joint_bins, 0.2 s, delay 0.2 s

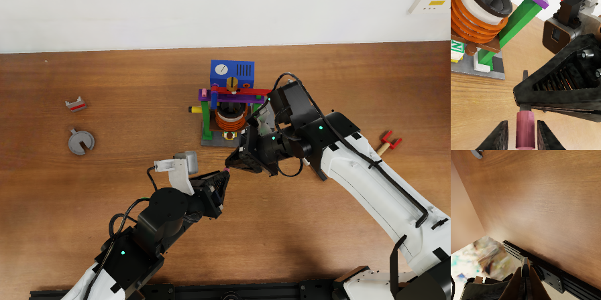R joints 24 90 72 -46 -44 49, 278 9 201, -1 75 -66, -25 -64 -73, 3. L joints -42 53 28 1 0 -47, 245 30 204, 68 -62 -39, -24 -69 68, 24. Camera 70 30 787, 37 -2 -93, -3 -100 1

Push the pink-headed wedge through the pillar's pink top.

128 128 128 128 128 128 0 128 133 129 132 128 128 61
